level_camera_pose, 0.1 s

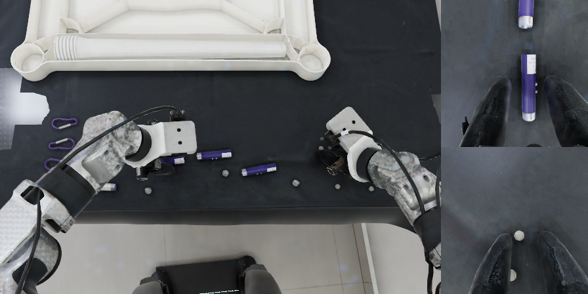R 213 707 191, -37 82 44, 77 0 64, 22. L -72 694 168, 38 93 3, 12 -2 -99, 31. Camera 719, 3 96 26, 100 -3 0
R553677298463582544577500564022 L482674292538593503512498401031

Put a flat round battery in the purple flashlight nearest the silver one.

R553677298463582543576500565022 L482675292537593502512498401031
